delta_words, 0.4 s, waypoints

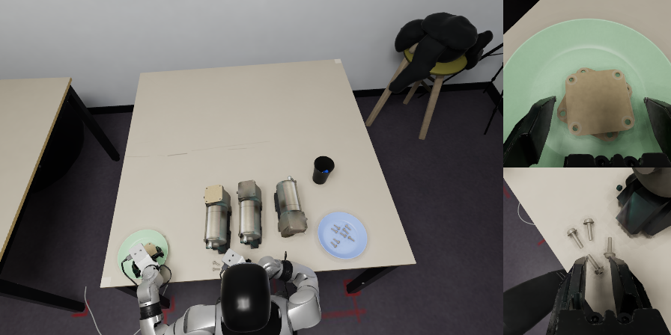R -106 1120 269, -60 71 37, 54 1 84, 19. L -413 1131 314, -44 63 64, 82 -1 57, 81. Camera 1174, -2 85 52, 100 2 0

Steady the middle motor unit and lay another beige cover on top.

R right 34 up 107 away 54 tipaway 7 ccw 6 tipleft 13 close 16 L right 0 open 1
